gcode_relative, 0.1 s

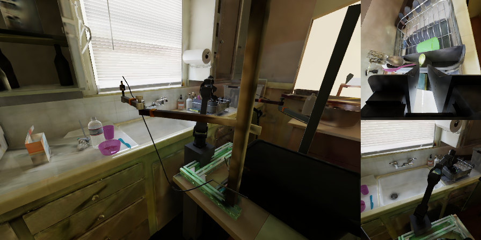R 337 -491 371, 44 -56 -70, -86 -6 -50, 16. Camera -508 616 643, 70 -62 -35, -66 -75 1

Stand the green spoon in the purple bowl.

G91 G1 X0.4 Y0.4 Z-0.6 A0.0 B0.0 C0.0 S15.7
